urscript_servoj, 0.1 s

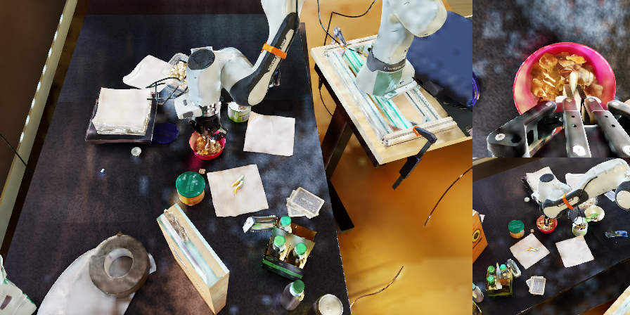R joints -6 43 13 -98 -13 138 -29, 666 78 56, 0 1 -100, -69 73 1, 8. Camera 811 755 1016, -18 -51 -84, -95 32 1
servoj([-0.1066, 0.7445, 0.2354, -1.7077, -0.2343, 2.4166, -0.5006])
rq_move(233)

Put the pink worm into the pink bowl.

servoj([-0.1047, 0.7244, 0.2373, -1.7077, -0.2366, 2.3923, -0.5039])
rq_move(156)
